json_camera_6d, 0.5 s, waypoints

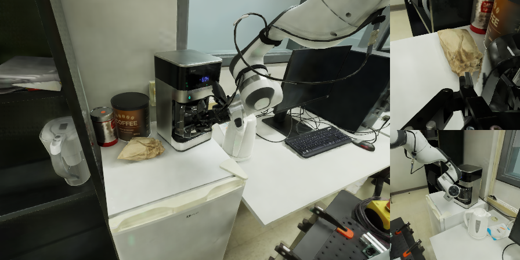R -30 -14 730, -91 34 23, -1 -58 81, 35. Camera 658, 7 -83 -55
{"arm": {"position": [-0.030, -0.014, 0.730], "rotation": [-0.407, -0.740, -0.536, -0.010, -0.583, 0.812], "gripper": 0.035}}

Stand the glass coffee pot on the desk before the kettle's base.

{"arm": {"position": [-0.030, -0.014, 0.731], "rotation": [-0.405, -0.739, -0.538, -0.011, -0.585, 0.811], "gripper": 0.035}}
